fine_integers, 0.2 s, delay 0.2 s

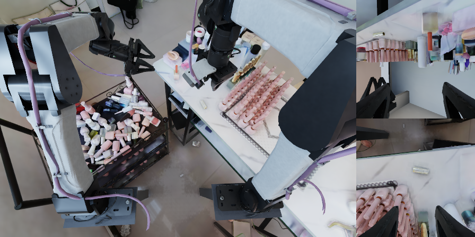R 343 -125 273, -5 -2 -100, 86 51 -5, 40. L 468 79 241, 3 -89 -46, 100 3 1, 57. Camera 41 5 665, 41 -4 -91, -4 -100 3
34331,-12458,27294,-15368,-27036,665,3959,46812,7876,24115,15280,15591,-9152,5691

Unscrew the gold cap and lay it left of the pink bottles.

done
